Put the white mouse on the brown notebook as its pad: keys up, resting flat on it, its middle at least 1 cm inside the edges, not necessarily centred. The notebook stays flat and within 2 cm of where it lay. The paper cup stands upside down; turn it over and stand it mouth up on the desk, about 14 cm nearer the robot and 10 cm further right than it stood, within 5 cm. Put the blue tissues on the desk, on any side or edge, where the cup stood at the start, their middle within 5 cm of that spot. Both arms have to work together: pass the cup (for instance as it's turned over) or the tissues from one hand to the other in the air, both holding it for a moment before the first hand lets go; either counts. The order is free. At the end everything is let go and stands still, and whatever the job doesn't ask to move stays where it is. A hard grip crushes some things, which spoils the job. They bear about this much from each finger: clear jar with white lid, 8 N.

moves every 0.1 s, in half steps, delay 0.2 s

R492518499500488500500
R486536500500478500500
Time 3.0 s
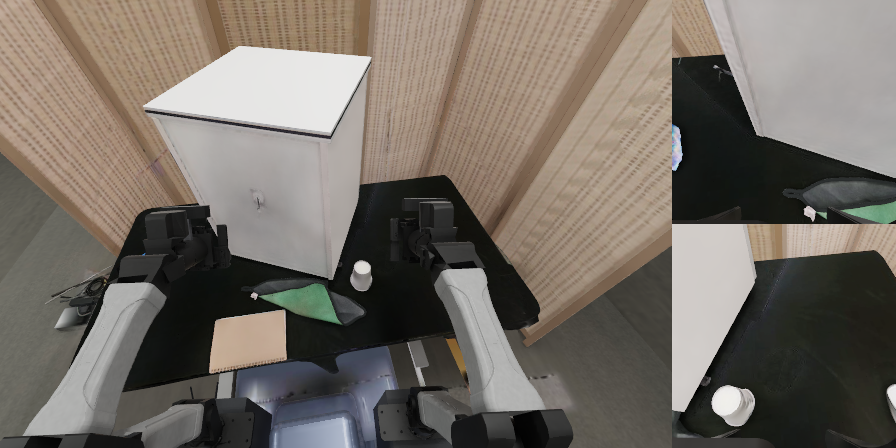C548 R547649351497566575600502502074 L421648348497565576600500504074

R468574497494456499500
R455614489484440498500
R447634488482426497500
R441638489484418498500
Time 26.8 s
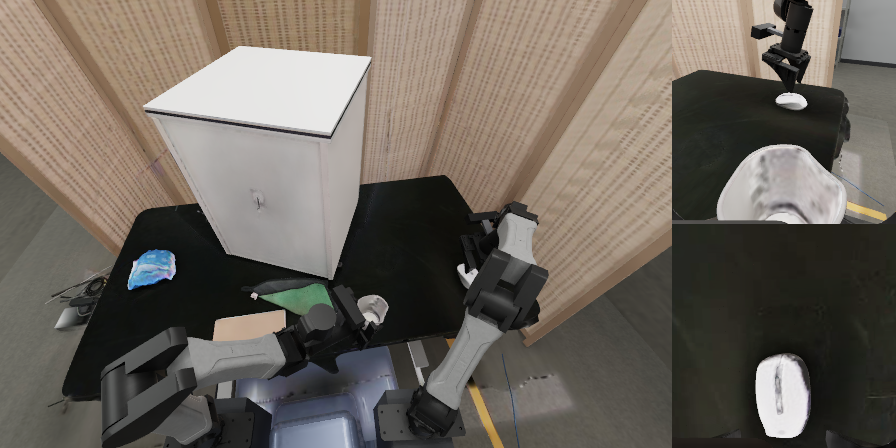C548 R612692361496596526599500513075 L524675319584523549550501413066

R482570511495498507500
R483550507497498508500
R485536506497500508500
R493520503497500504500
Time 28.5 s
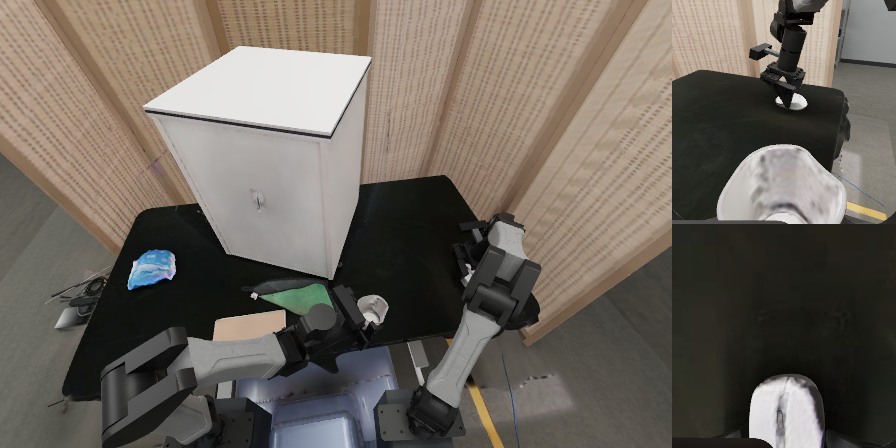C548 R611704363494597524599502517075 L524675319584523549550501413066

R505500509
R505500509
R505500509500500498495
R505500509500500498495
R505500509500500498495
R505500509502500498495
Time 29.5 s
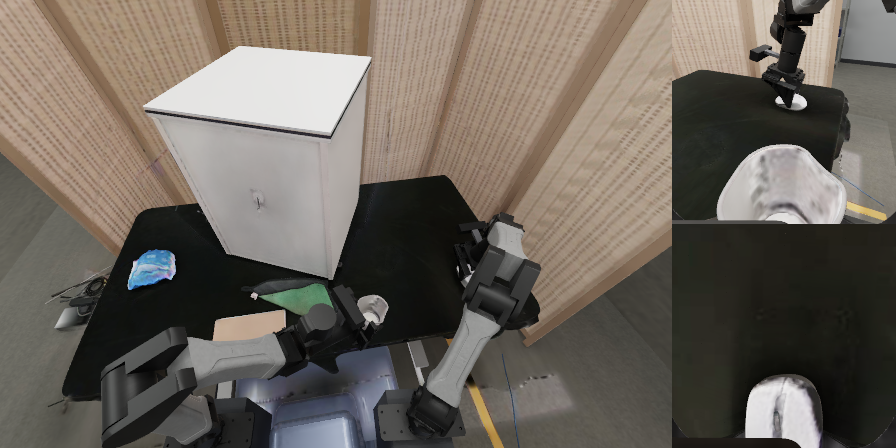C548 R611704363494597523599502517061 L524675319584523549550501413066

R503500509502500500495
R503500509502500500495
R503500509502500500508
R503500509
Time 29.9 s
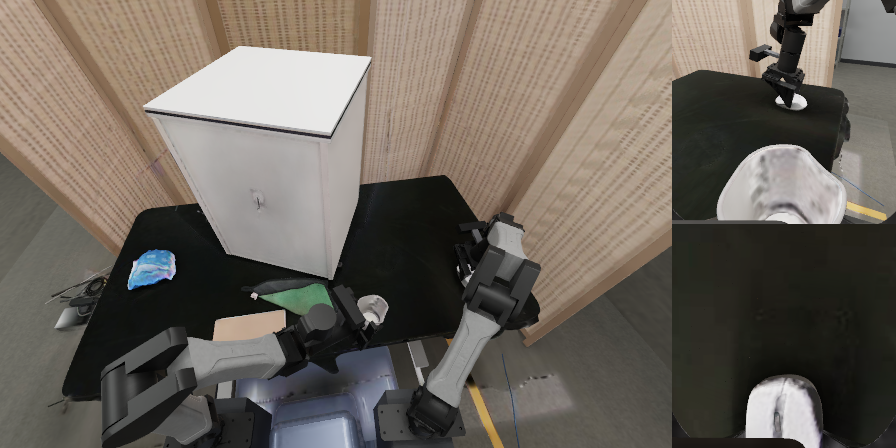C548 R611704363494597523599502517059 L524675319584523549550501413066

R501500506
R501500504
hold
hold
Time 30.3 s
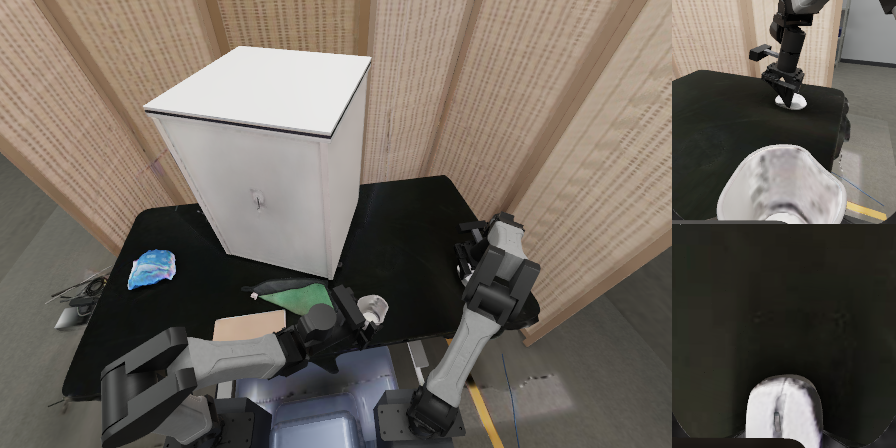C548 R611704363494597523599502517060 L524675319584523549550501413066

R501472508504498499500
R502444514506496499500
R502398514513498494500 L519506511498504498500
R505366519522498489500 L535512524499508496500
R502342510526498486500 L569526537498516498500
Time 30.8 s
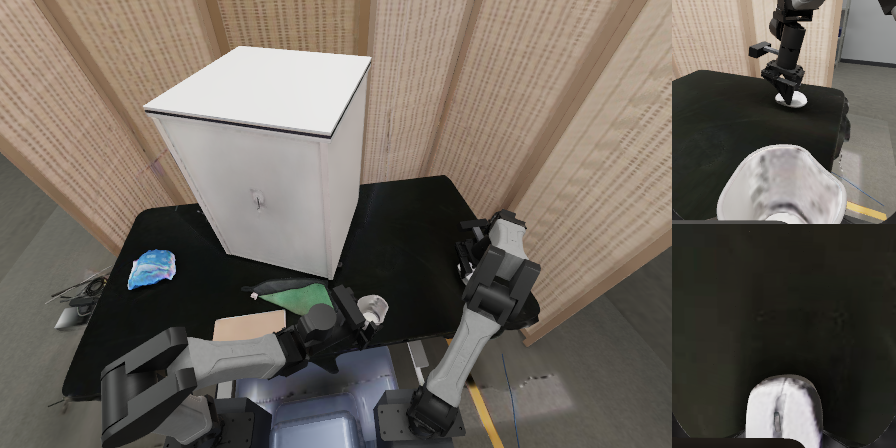C548 R612701363494597523599502517060 L524675319584523549550501413066

R504310511536498479500 L589534552498520498500
R506300511542498478500 L602542558498524500500
R503310507540498478500 L605550557498526502500
R498352502531498485500 L586544544500522498500
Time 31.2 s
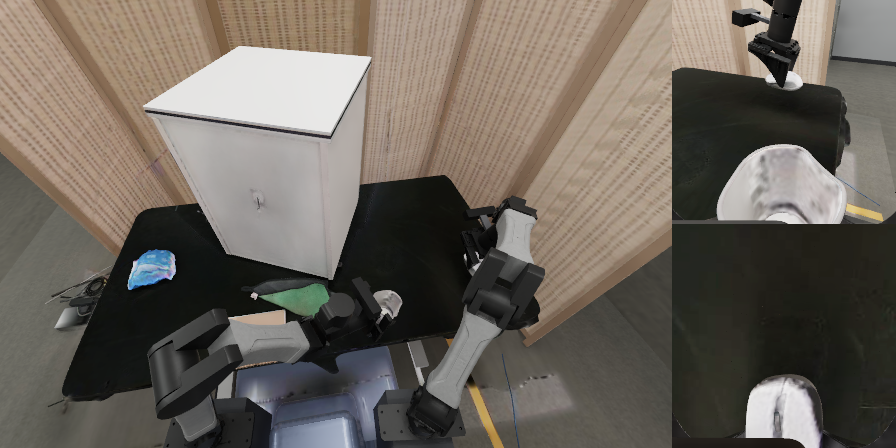C548 R612685364498596529598497517060 L537681326587525543544499410066

R494390497522498489500 L566542532503518494500
R494430497515498494500 L525564510500512500500
R492450497511498496500 L497586495497508506500
R493476495506500499500 L485584494497504506500
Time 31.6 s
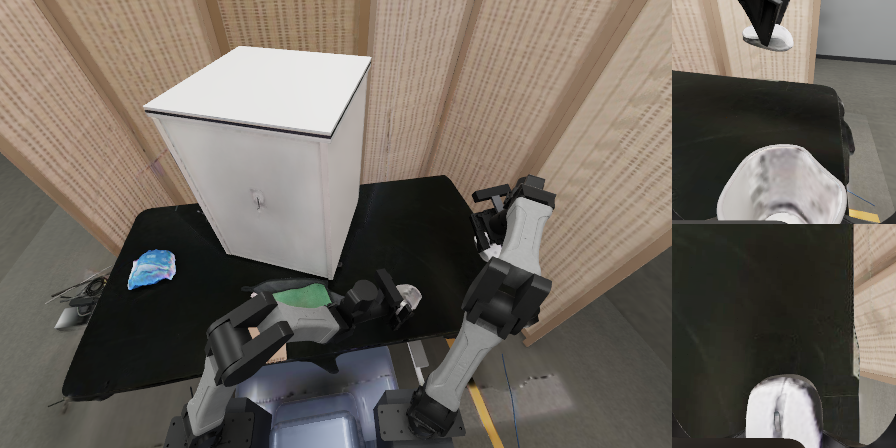C548 R613667366505591541598487517060 L551689333591524534536499407066

R491502493500500500500 L483578495497502506500
R491500491 L479560495495502505500
R491500491 L477546494495502507500
R494496489 L488522498498500502500
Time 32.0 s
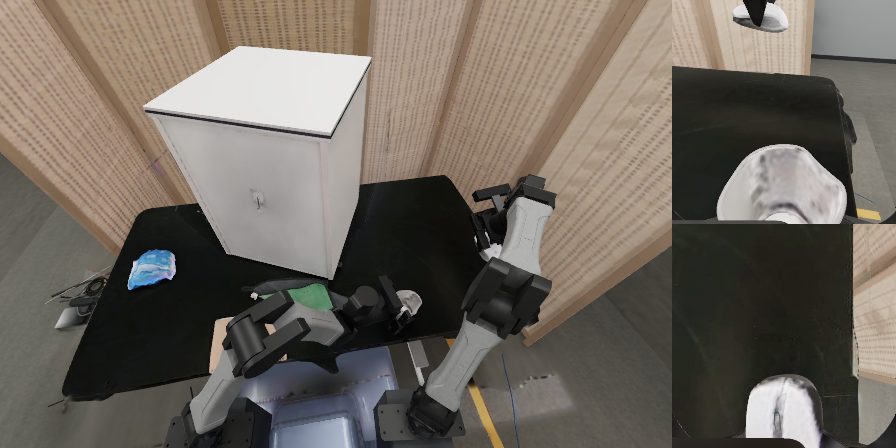C548 R613667366505591541598487517060 L553698333592524532533499406066

R496494489 L499512504502498500500
R496494489 L497514504
R494494489 L497514504
R494494489 L498514502
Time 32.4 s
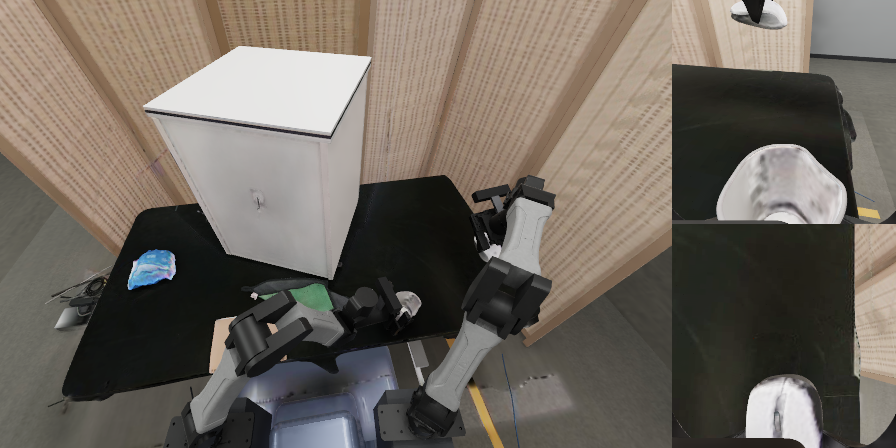C548 R613667366505591540598487517060 L553699333592523532533499406065

R494494489 L498514502
R496492489 L496512501
R495492491 L496512501
R495488491 L496512499
R495486493 L496512501
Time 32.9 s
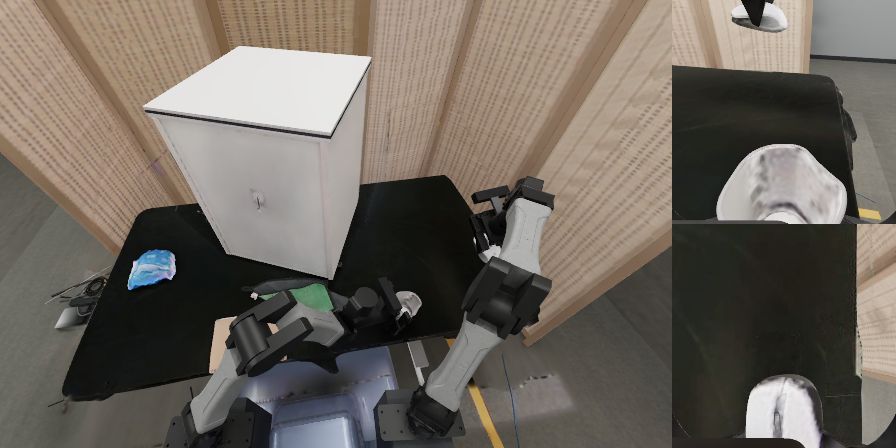C548 R613668365505592540598488517060 L553699333592523532533499406065

R495486491 L496512501
R495486491 L496512501
R495486491 L496512499
R497486493 L496512499
R497484493 L496512499
R497484493 L496512499
R497484493 L496512499500498502514
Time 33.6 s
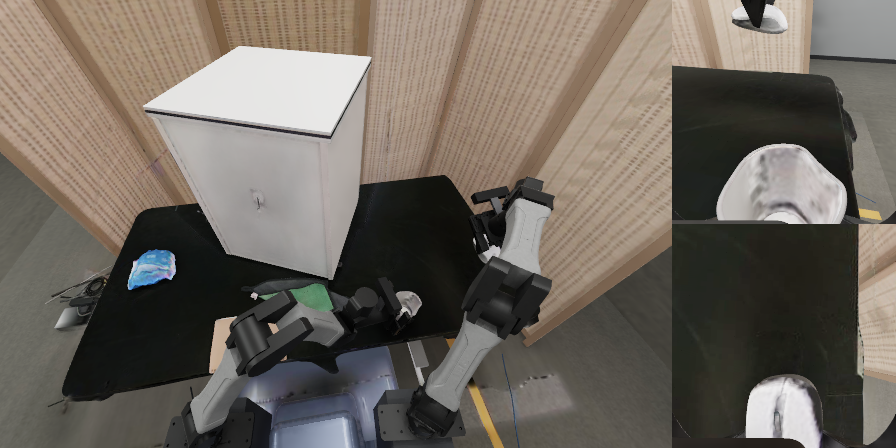C548 R613669365504592539598488517060 L553699333592523532533500406065

R497484493 L496512499498498502508
R497484493 L496508501498498502505
R497484493
R497484493 L498496500
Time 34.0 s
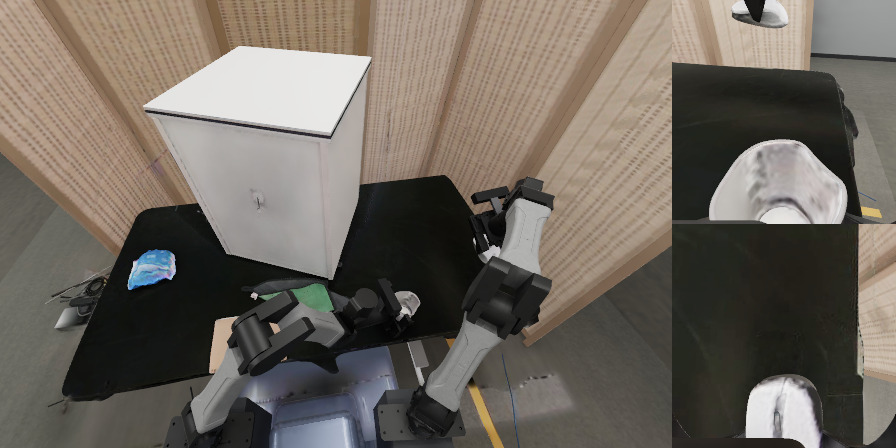C548 R612669365504592539598488517060 L553701333592524532533500406075

R497482495 L498496500
R498484498 L498496500
R498490498 L498496500
R500492500 L498496500
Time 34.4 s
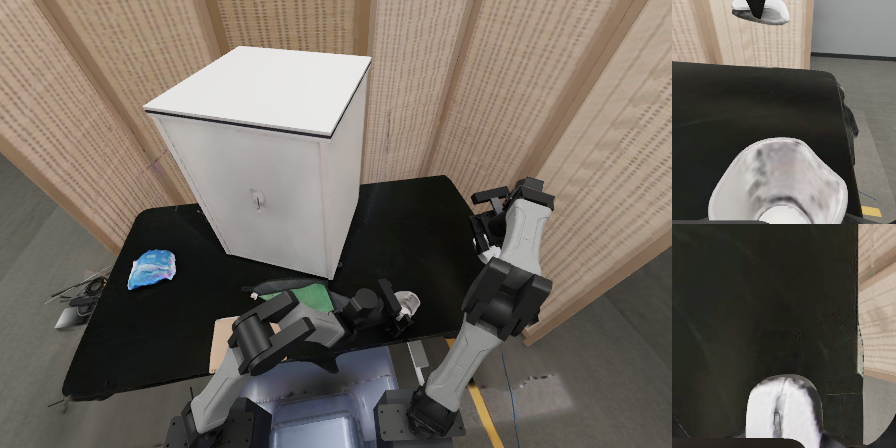C548 R612668365505592540598488517060 L553701333592524532533499406074

R500494498 L473488494
R500492500 L445480488
R498492500 L422472478
R500492500 L419446477
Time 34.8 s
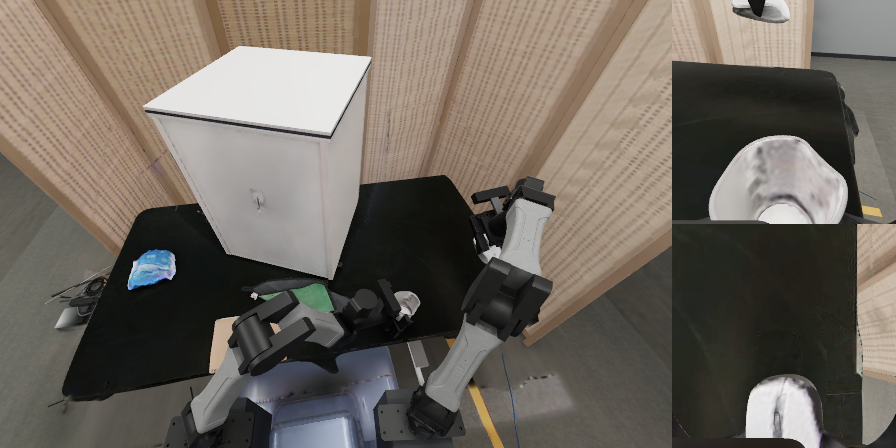C548 R612668365505592540598488517060 L551703332591525532533499406074

R500492498 L420418478498502498500
R500492498 L419406471493504505500
R500492500 L416380469493504509500
R498492500 L416358469493504509500
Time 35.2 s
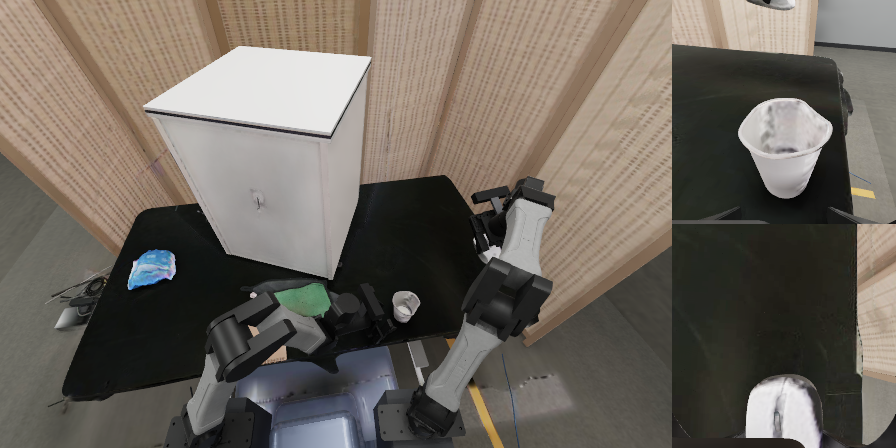C548 R612668365505592540598488517060 L537700328589531533536497407074

R500492500 L400358479493490507500
R500492498 L386370491493478507500
R500492498 L368402504491460509500
R500492500 L352432514490448511500
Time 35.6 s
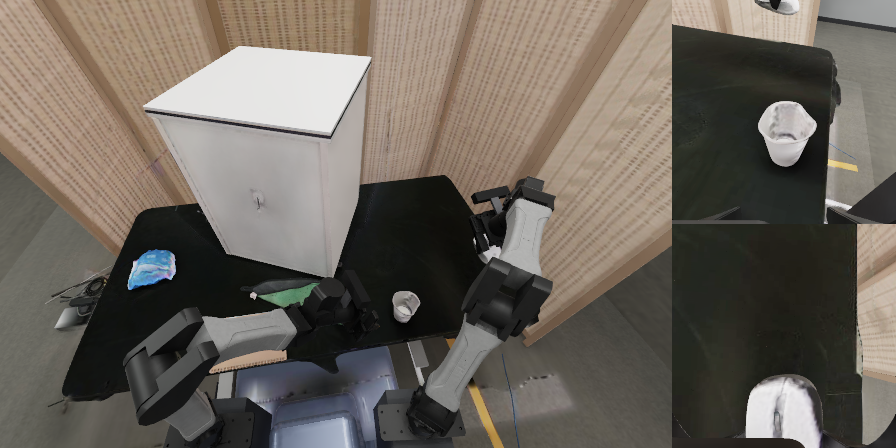C548 R612668365505592540598488517060 L522682323584544532538493408074

R498492500 L343454520488436510500
R498492500 L337468523488430512500
R500492498 L340452530491426509500
R500492498 L345432537495426503500
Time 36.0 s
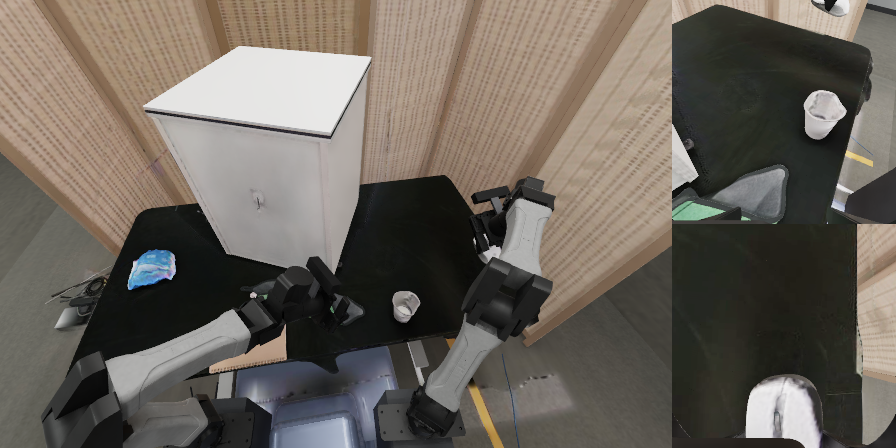C548 R612668365505592540598488517060 L498670324570554548560492421074

R500492498 L346428539498424502500
R500492500 L348424541502424502500
R498492500 L342440540500424502500
R500492500 L340456540499422504500
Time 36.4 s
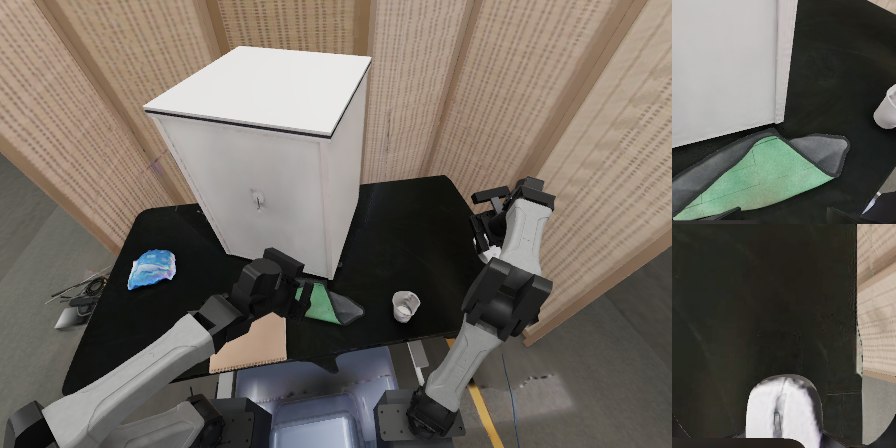C548 R612668365505592540598488517060 L472666328541565564586495449074

R500492498 L342476542497420504500
R500492498 L345488545495420503500
R498492500 L347496557500418502500
R498492500 L350504566502418500500
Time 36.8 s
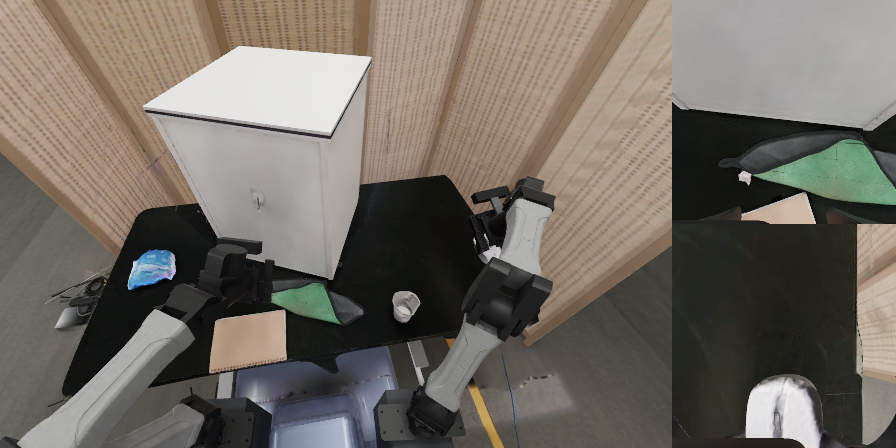C548 R612668365505592540598488517060 L445662335508569572599499489074

R500492498 L354510567506418499500
R500494498 L356512567509416497500
R500492498 L358518565507416497500
R498492500 L358522565507414497500
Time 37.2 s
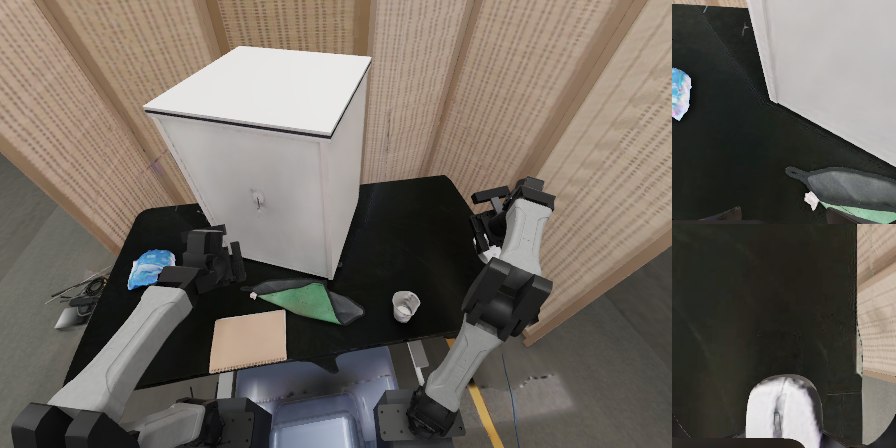C548 R612668365505592540598488517060 L421667345475571566595503532074

R498492500 L359526561506414499500
R500492498 L358530555504412501500
R500492498 L364530552506416501500
R500494498 L369530551508422501500
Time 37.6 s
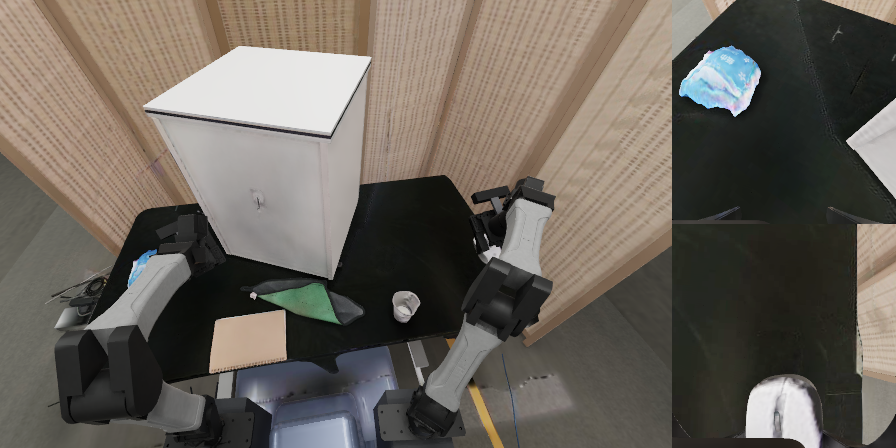C548 R612668365505592540598488517060 L398675355450573546572506569074

R498492500 L392536554514446502500
R498494500 L411542555516468500500
R500492498 L437540541512484498500
R500492498 L453536527509492497500
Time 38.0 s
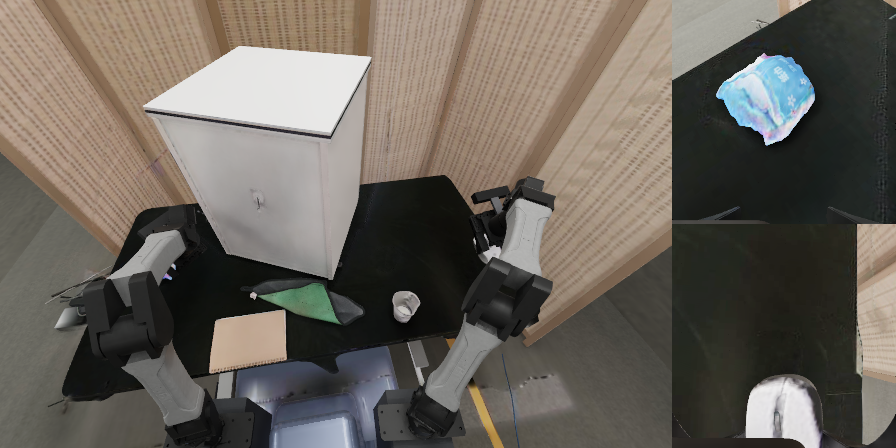C548 R612668365505592540598488517060 L378684364436573525544507589074

R500492498 L475516516507496497500
R498492500 L490500513507500497500
R498492500 L505488507509500497500
R500494498 L512482500509500497500
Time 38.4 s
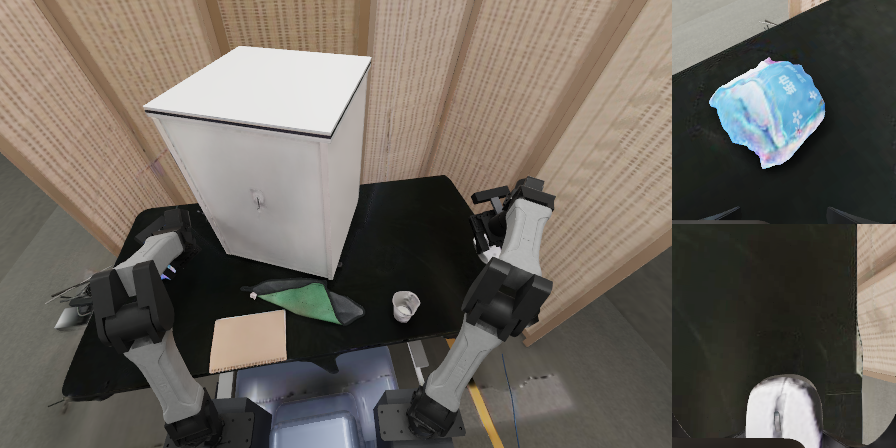C548 R612668365505592540598488517060 L371691367435572523539506592074

R500494498 L512484500509500497500
R500492498 L512484498509500497500
R498494500 L509484497507500497500
R498494500 L509484497507500497500
R498494500 L509484497507500497500
R500494498 L509482497509500497500
R500492498 L509484497507500497500
R500492498 L509484497507500497500
R500494498 L509482497509500497500
R500494500 L509482497507500497500
R498494500 L509484497507500497500
R498494500 L509482497507500497500
R500492498 L509482497507500497500
R500494498 L509494507509492491500
R500494500 L512504516510484485500
R498494500 L503530535509474481500
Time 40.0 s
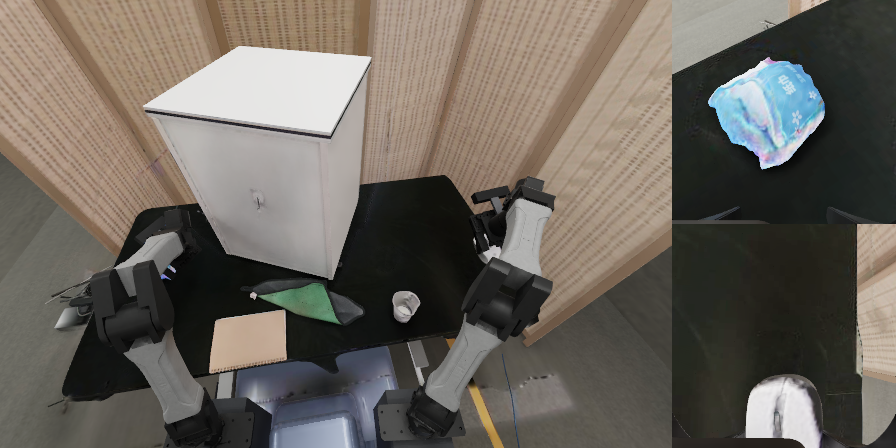C548 R612668365505591540598488517060 L371691367435572523539505592074

R498494500 L491556555507468479500
R500494498 L486560549507472481500
R500494498 L484550536507478483500
R500494498 L480518523510486489500
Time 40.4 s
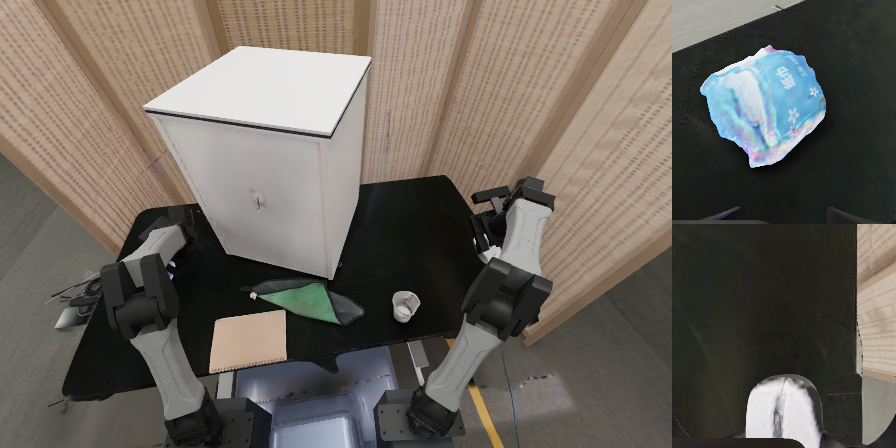C548 R612668365505591540598488517060 L371697371438577515529505596074

R498494500 L476494523513492496500
R498494500 L479488517510496498500
R500494500 L481490519510498498500
R500494498 L469496517510498498500
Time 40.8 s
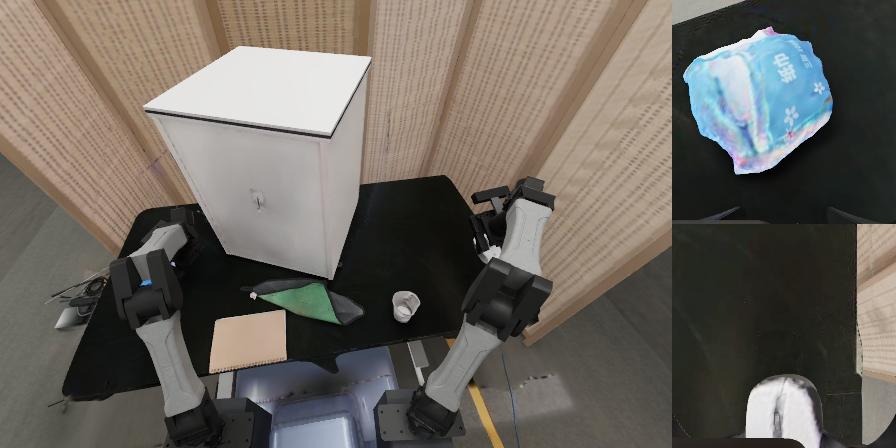C548 R612667364505591540598487517060 L369703374440579511523504597074

R500496498 L455500513508498499500
L435500504506496501500
L419498500504496503500
L409496498504496503500
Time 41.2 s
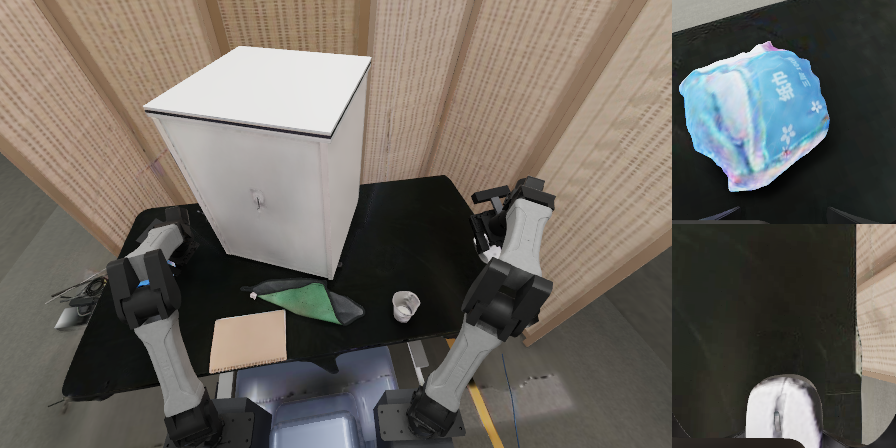C548 R612667364505591540598487517060 L364702376439578513521500598074

L407496500504496503500
L407498498503498505500
L410502494503500505500
L410504490501502504500
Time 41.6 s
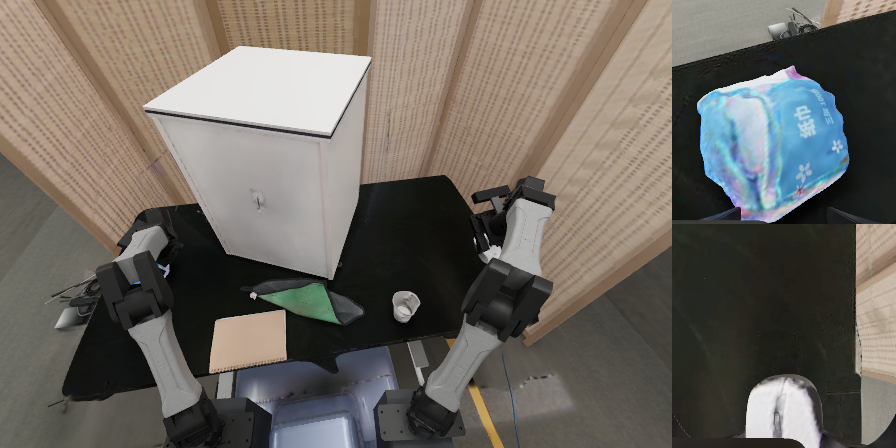C548 R612667364505591541598487517060 L350702375436576512517499599074

L411506486501504504500
L421506488499504504500
L431508487500504502500
L457510491
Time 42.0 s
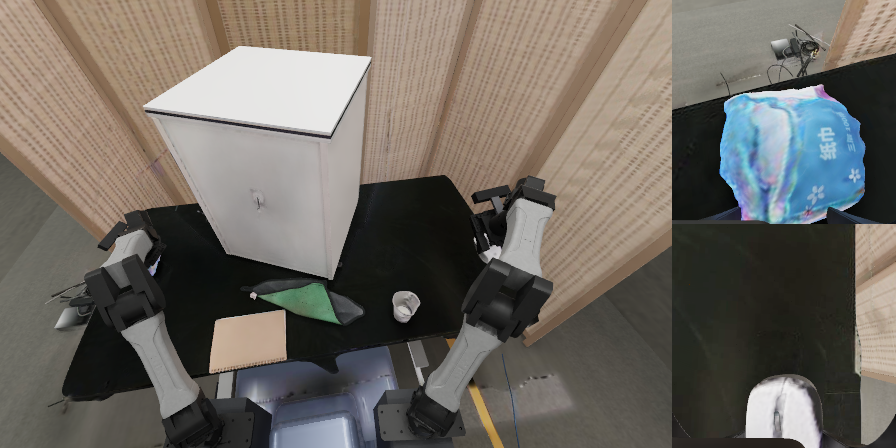C548 R612667364505591541598487517060 L336701374432572512516498599074

L479512495
L494518499494504497500
L498524502490504498500
L500522500492504499500
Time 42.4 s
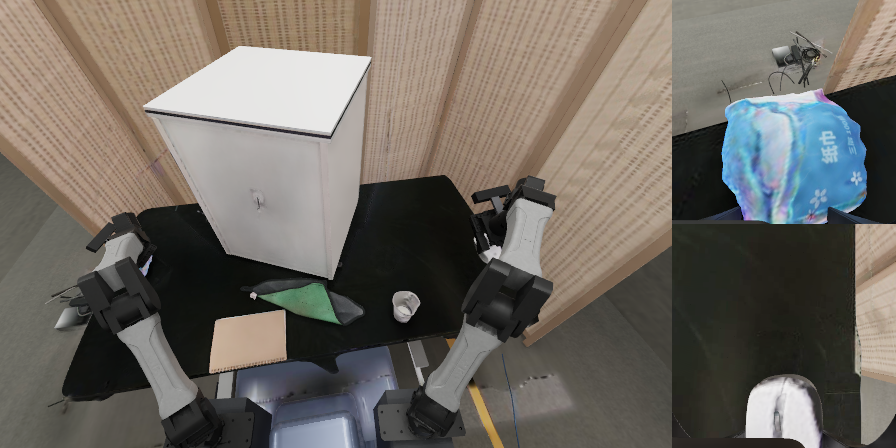C548 R612667364505591541598487517060 L329701373431571513516498599074

L503522496492502499500
L503522494492502497500
L503522494494502497500
L503520494494502497500
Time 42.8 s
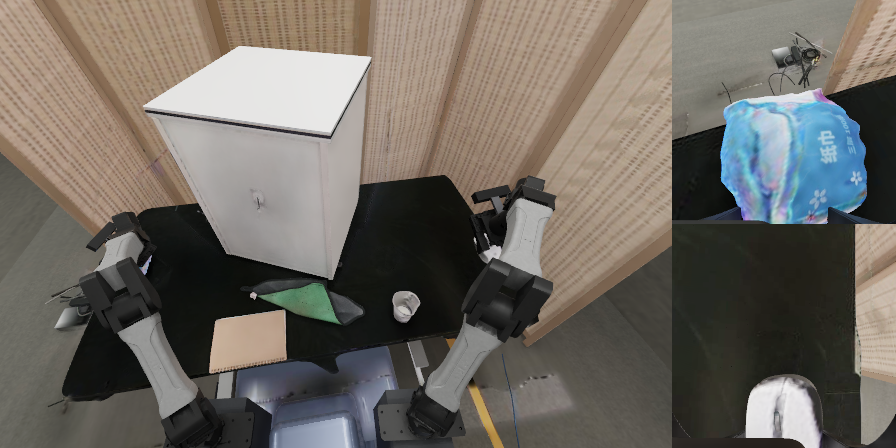C548 R612667364505591541598487517060 L329701373431571513517499599074

L503520494494502497500
L505520495494502497500
L505520495494502497500
L505520495494502497500
L503520494494502497500
L505520495494502497500
L505520497494502497500
L505520497494502497500
R476494496504500503505 L488528488493502493500
R453486491508500503500 L471536479491504491500
R413486470509500507500 L459536479493504491500
R383486460509498509500 L449534474493502491500
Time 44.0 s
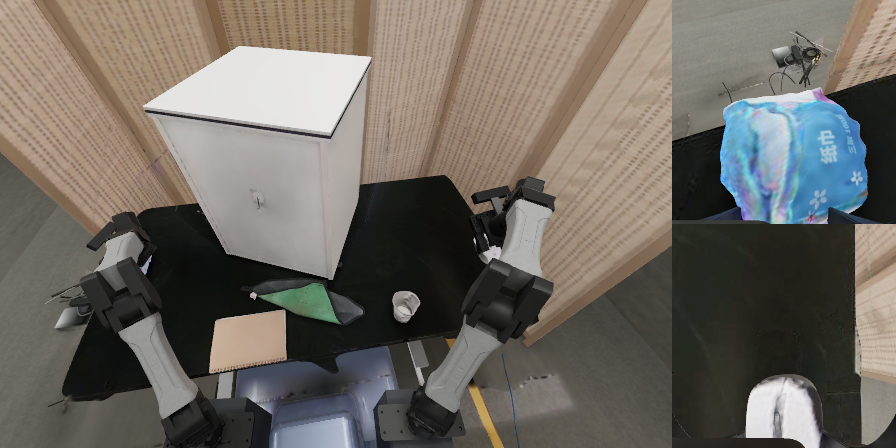C548 R611667364505591541598487516060 L328701373431571512518500598074

R361494442506496511500 L462534474493500491500
R356500437506498513500 L478536474493500491500
R355508431504500513500 L506514473504500488500
R359510432504502513500 L525492469512500488500
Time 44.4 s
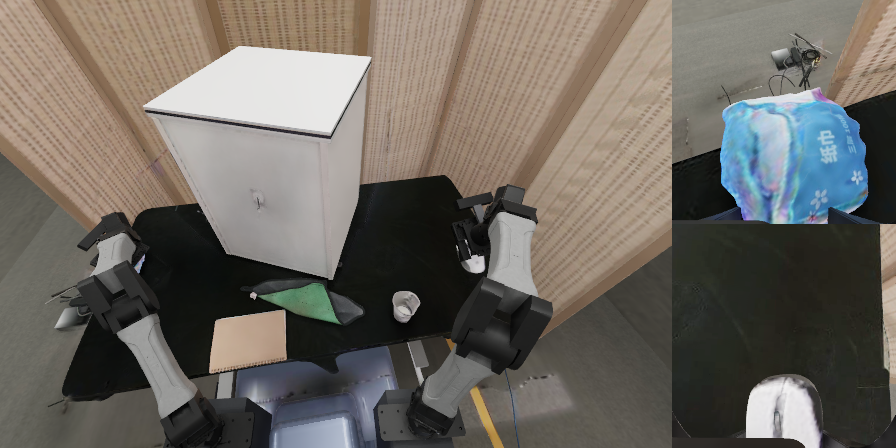C548 R593665355503589545598488518059 L322701373431571513519500598074

R358510434502502512500 L545466454523504481500
R360510434502504512500 L554438450534506479500
R360512434498504510500 L530410452548506477500
R361516432495506509500 L508388461562508477500
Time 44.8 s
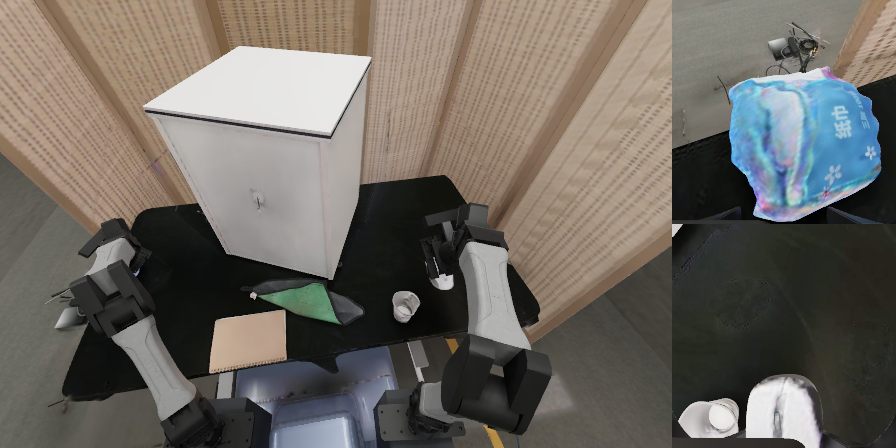C548 R567665343496587549597492522059 L327704368436575516521497598074

R362520434489510508500 L482390459575512471500
R367524433485512508500 L476406448580518464500
R362516450485514506500 L476430444582522456500
R357506468487516506500 L484444449581526450500
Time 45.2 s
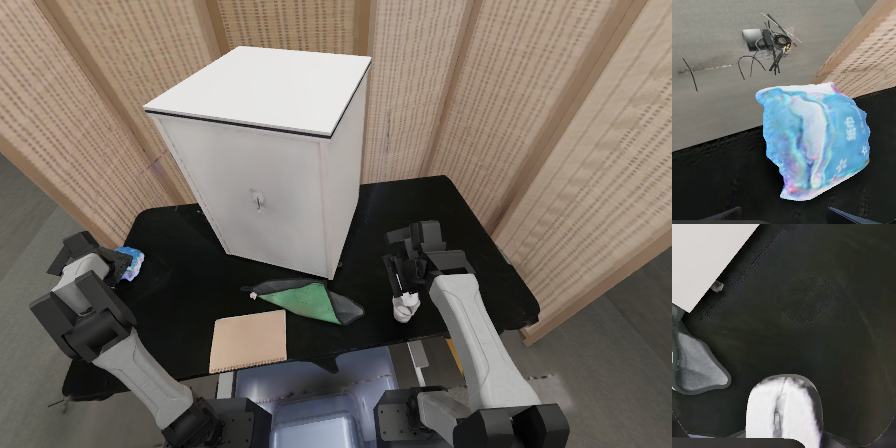C548 R542666332489587548596497528059 L324693359444574538520468592074

R354508475485518504500 L479442466586532455500
R353510479485518504500 L466438485595534462500
R347512480485518504500 L463462488593534460500
R345514480486516502500 L468480483588536453500
